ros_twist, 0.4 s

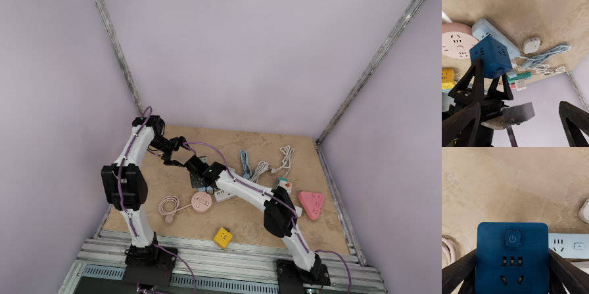R 323 147 122, 46 23 -86, 35 -93 -6, 60. L 370 223 221, 6 -69 -72, 95 -17 24, 80. Camera -90 42 871, 64 3 -77, 9 -100 3

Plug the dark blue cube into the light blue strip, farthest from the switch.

right_twist: {linear: {x: -0.001, y: -0.001, z: -0.002}, angular: {x: 0.00, y: 0.00, z: 0.01}}
right_gripper: {position: 0.019}
left_twist: {linear: {x: -0.003, y: -0.002, z: -0.003}, angular: {x: -0.01, y: 0.02, z: 0.00}}
left_gripper: {position: 0.081}
